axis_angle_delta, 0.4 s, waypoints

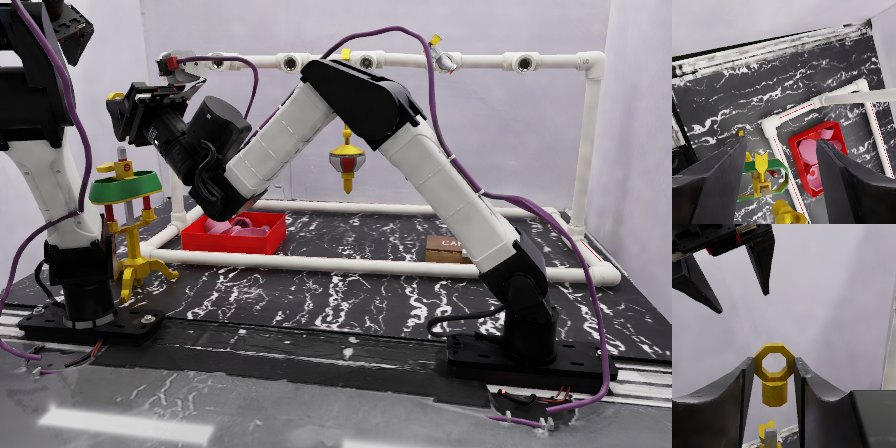R 149 303 320, 37 70 61, 89 -46 -1, 34. L 157 423 376, 50 63 -60, 87 -31 39, 60. Camera -589 -155 383, 94 15 -31, 16 -99 0

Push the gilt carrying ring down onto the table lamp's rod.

right position: 0.1 0.4 -2.1; rotation: -0.76 0.25 0.60 1.8; gripper: 2.0
left position: 0.0 0.0 0.0; gripper: 6.0
